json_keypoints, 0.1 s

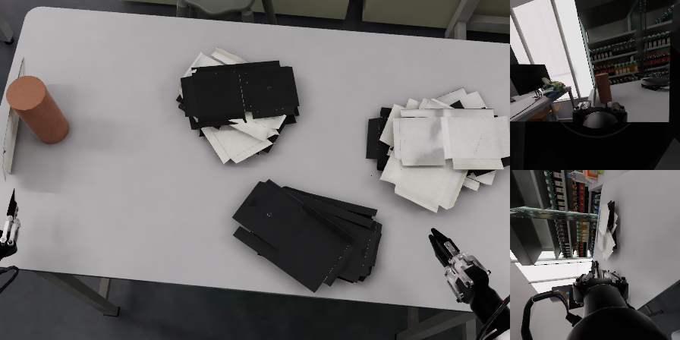R 448 -323 119, 80 57 -21, -17 -12 -98, 25. L 431 447 94, 97 13 -19, 10 -98 -19, 39. Camera 141 -54 1117, 36 5 -93, 14 -99 0
{"right": {"points": [351.9, -391.2, 144.0, 451.4, -320.6, 140.8, 443.6, -325.8, 97.0]}, "left": {"points": [314.6, 430.5, 116.7, 434.3, 417.5, 88.8, 428.5, 475.5, 100.2]}}

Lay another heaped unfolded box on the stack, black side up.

{"right": {"points": [351.8, -391.2, 143.9, 451.2, -320.5, 140.3, 443.6, -325.7, 97.2]}, "left": {"points": [316.9, 433.7, 116.0, 436.1, 424.2, 84.2, 429.6, 481.9, 99.1]}}
